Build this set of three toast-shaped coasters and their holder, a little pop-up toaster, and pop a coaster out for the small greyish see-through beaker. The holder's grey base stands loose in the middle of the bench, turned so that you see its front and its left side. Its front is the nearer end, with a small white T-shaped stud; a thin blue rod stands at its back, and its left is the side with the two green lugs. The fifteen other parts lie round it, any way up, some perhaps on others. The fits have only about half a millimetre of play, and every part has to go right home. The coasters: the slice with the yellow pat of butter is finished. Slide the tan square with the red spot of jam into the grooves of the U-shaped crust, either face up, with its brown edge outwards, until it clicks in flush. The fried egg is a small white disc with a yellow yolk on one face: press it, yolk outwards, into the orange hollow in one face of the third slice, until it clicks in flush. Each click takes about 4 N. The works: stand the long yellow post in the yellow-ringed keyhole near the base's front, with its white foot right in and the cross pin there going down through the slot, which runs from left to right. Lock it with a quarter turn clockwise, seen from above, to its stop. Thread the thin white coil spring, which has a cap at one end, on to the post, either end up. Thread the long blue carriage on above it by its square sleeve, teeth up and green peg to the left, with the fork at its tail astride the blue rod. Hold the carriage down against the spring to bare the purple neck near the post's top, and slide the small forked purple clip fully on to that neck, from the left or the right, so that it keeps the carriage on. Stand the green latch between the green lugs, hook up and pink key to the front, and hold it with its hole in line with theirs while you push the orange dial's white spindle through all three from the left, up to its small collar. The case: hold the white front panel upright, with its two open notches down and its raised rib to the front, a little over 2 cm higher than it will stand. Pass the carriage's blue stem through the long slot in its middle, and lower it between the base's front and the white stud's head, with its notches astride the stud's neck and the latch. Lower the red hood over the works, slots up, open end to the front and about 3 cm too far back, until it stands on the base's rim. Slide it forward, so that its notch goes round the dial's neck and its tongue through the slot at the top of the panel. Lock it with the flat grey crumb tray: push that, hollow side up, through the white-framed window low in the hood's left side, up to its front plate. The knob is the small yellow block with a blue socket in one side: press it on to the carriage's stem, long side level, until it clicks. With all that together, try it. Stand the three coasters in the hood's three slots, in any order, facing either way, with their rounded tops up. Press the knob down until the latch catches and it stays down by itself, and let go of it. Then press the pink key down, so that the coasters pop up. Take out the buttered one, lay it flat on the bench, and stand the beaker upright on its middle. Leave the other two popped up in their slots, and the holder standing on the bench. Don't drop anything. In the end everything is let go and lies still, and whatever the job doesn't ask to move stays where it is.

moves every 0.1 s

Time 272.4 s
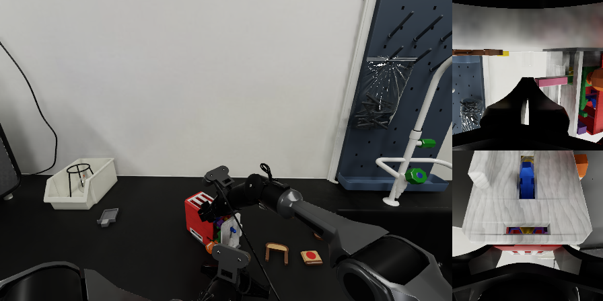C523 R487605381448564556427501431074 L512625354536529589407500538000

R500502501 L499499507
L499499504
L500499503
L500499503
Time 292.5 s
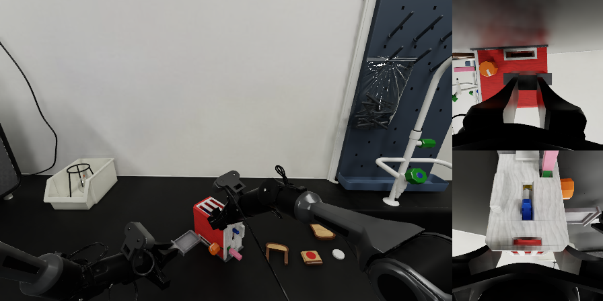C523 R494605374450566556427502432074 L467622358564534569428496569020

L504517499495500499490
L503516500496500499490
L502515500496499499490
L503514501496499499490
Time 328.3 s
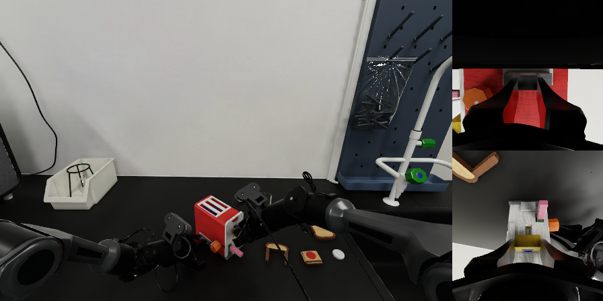C523 R509610363454573551427502432035 L485630374564538567427501568020

R503500499 L501500503
R502500499 L500499505
R502500499 L500499506
R502500499 L500499506
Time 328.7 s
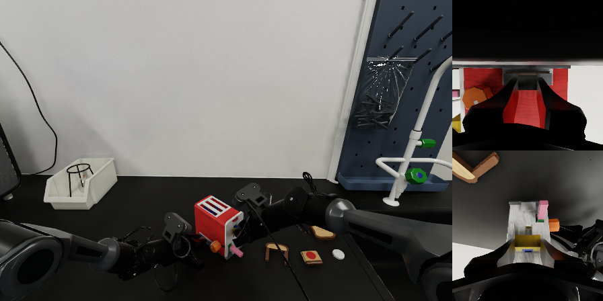C523 R509610363454573551427502432035 L484630374564538566428501569020

R502500498 L500499506
R502500498 L500500505
R501500498 L500500505
R501500498 L500500505
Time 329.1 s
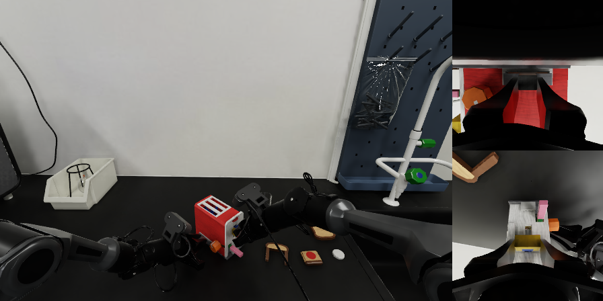C523 R509610363454572552427502432035 L485630374565538566428501570020

L500499505
L499500504
L498500503
L498499502
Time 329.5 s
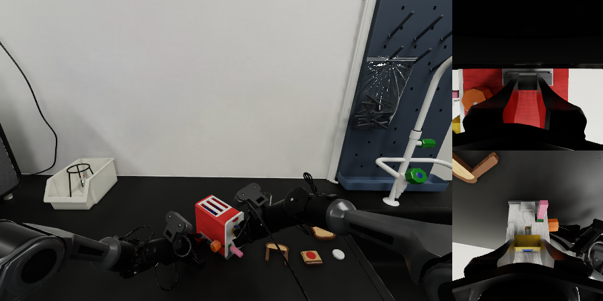C523 R509610363454572552427502432035 L485630375565538566429501571020

L498499502
L498499502
L498499502
L498500501
L498500501
L498499501
L498500501
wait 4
R500500500500500500514 L499500501500499499514
R500500500500500500514 L499500501500499499513
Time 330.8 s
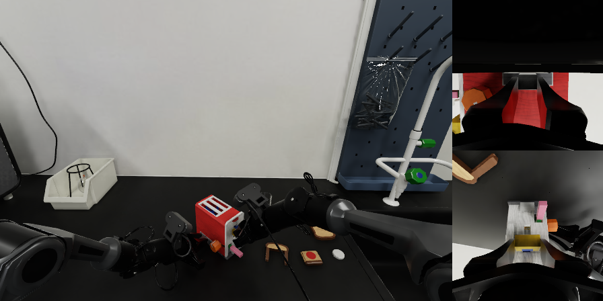C523 R509610362454573551427502432041 L485629375566537566429501571026

R500500500500500500511 L499500501500500500511
L498502500
L498503500
L498503499
L498503499
L499503499
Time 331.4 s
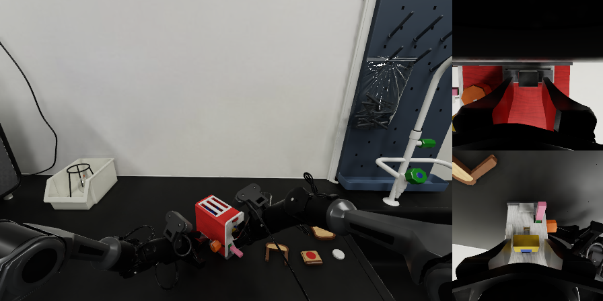C523 R509610362454573550427501431047 L486629375566536566430501571032

L499502499
L499502500
hold
hold
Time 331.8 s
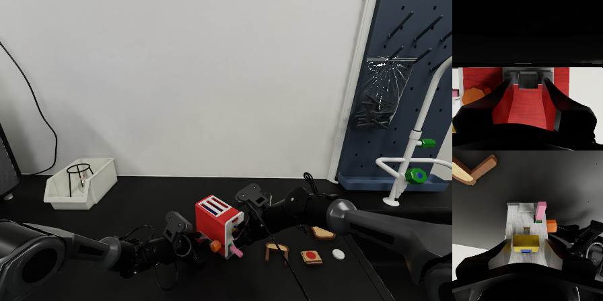C523 R509610362454573550427501431047 L486629375566537565430501571032

hold
R505493496 L492496492
R510486491 L485492485
R514479487 L481486480
R516477485 L480480480502500499500
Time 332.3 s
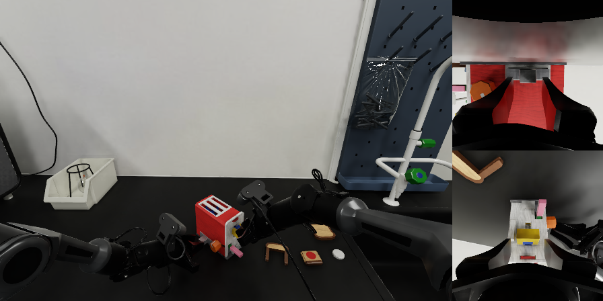C523 R512605360454572552427503432047 L481628371565538565429501570032

R517476479500501501532 L484469481505500498540
R518475474501502502532 L488461482506499498540
R520476473502504503519 L491457483506498496539
R520479476502505504500 L491457483505497493520
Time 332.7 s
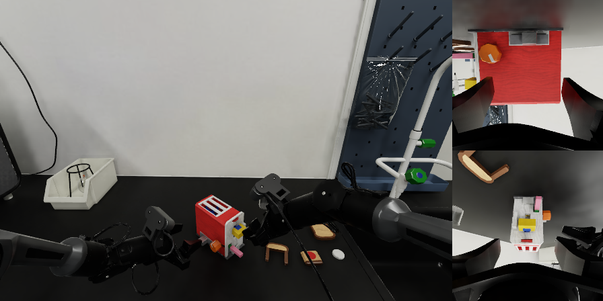C523 R517597353454570555426505433078 L477616366565534568428499570077

R517485482502506504500 L491466486503497493508
R513490488503510507500 L492469486499494487500
R511493493504514510500 L494469486497493482500
R512496496504517512500 L493468485495491478500
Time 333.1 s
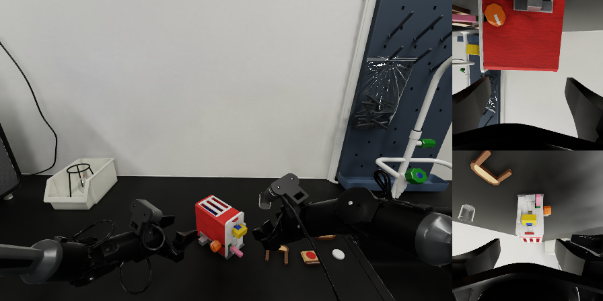C523 R523591347456563564420504441078 L474603361564524573424508565085

R511497498504518513500 L493467485495491476500
R511499500505519513500 L492466485495492476500
R511501501505519512500 L493466484495493475500
R512505503504520511500 L494466484496494475500
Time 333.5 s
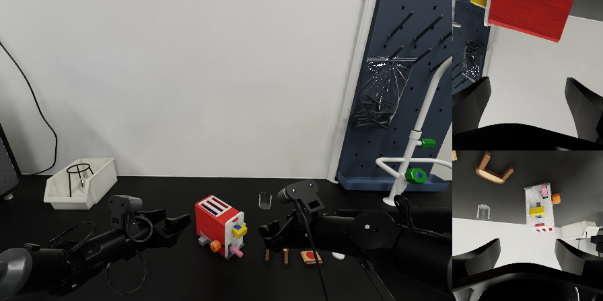C523 R527589346461554574410497456078 L471592357561514578422528556085

R513507505504520509500 L494466483497495475500
R513511506503520508500 L495467483497496475500
R513514507502520507500 L495468483497496475500
R512518509502521505500 L496469484497497475500
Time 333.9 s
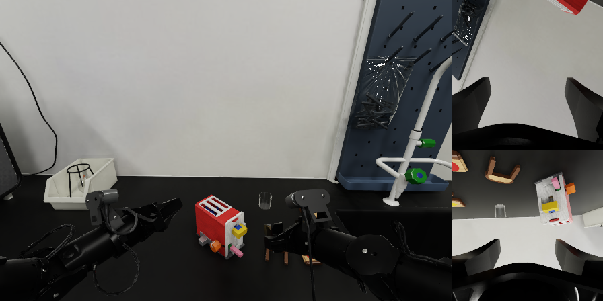C523 R532590347475546585403489478078 L468577351557498582430552549085

R512521511501521503500 L495470484498498475500
R511528514500521500500 L495471485498499475500
R510534515499521498500 L496472485498500475500
R507537515499520495500 L497474486498501475500
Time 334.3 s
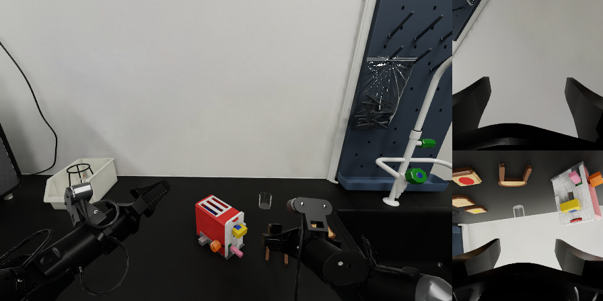C523 R536596350496545589401485503078 L466565346551484584446570546085

R505537516499519494500 L497476487498502476500
R502534517500517493500 L497479489497502476500
R500531519501515492500 L497480489497503476500
R498531520499510492500 L498485492497503479500
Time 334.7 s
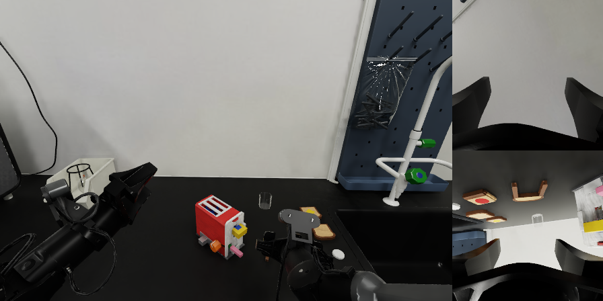C523 R538608354516547587403490524078 L464555341546472584468584545085

R497530519498505492500 L499490494497503483500
R495527517498501493500 L501495497498503487500
R496522515499499493500 L502499498498503490500
R496517514500498494500 L503499498499503492500
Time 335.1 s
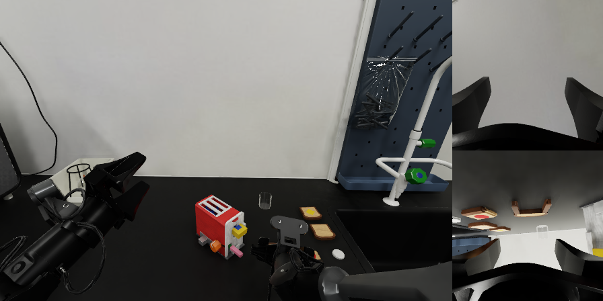C523 R538617358522550584404495528078 L463549339542466584484588544085

R497513513500498495500 L503499498499502494500
R497510512501498495500 L503499498500502495500
R496508511501498495500 L503500499500502497500
R496507510501497495500 L503501499500502497500
